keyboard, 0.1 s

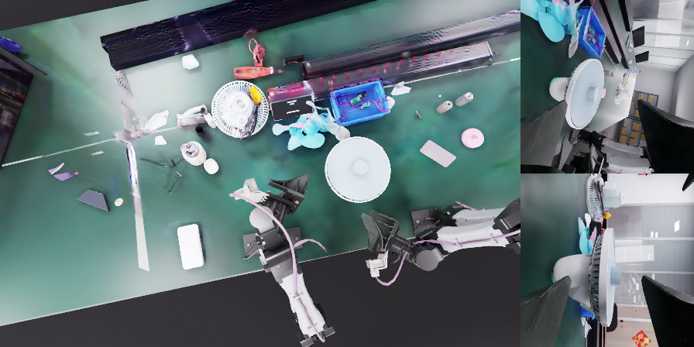R 344 950 13, -87 8 49, -5 -100 8, 87. L 107 837 105, 32 34 89, 21 -94 28, 87. Camera 1090, 0 99 16, 100 0 0

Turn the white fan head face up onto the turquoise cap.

R> r3
